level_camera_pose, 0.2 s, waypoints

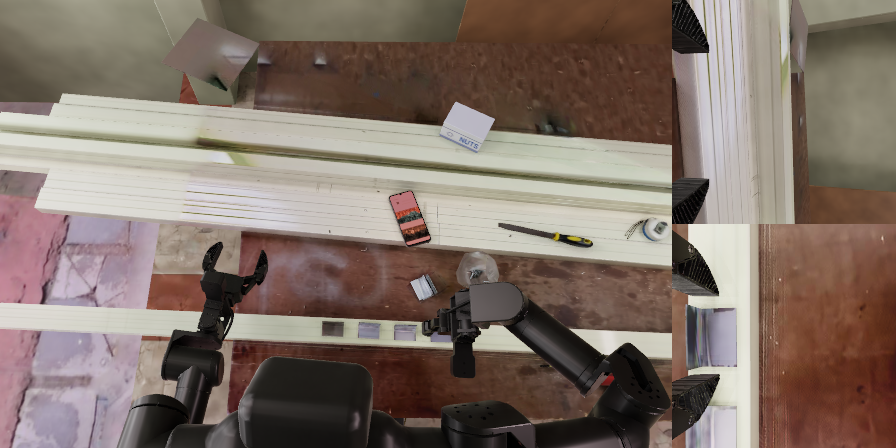R 282 1236 193, 0 100 0, -100 0 5, 69. L -239 1168 408, 20 26 94, 98 -1 -20, 105. Camera 1298, 0 93 37, 100 0 0
R570809298500600500400500505069 L440792352520526594598499480105

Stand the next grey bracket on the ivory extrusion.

R570805299500600500400500505070
